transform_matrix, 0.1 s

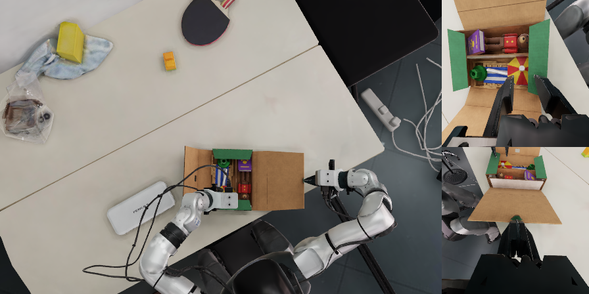R 157 -271 85, 41 67 -62, 85 -53 -1, 0. L 244 -22 60, -14 -43 -89, -87 49 -10, 34. Camera 223 -8 1354, 12 -7 -99, -50 -87 0
right matrix: 0.334 0.850 0.407 0.157 0.521 -0.526 0.672 -0.271 0.785 -0.012 -0.619 0.085; gripper: 0.000
left matrix: -0.476 -0.868 -0.137 0.244 -0.763 0.486 -0.426 -0.022 0.437 -0.098 -0.894 0.060; gripper: 0.034

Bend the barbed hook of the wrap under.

right matrix: 0.325 0.856 0.403 0.158 0.523 -0.517 0.678 -0.268 0.788 -0.009 -0.615 0.086
left matrix: -0.476 -0.869 -0.137 0.244 -0.764 0.485 -0.426 -0.022 0.436 -0.098 -0.894 0.060
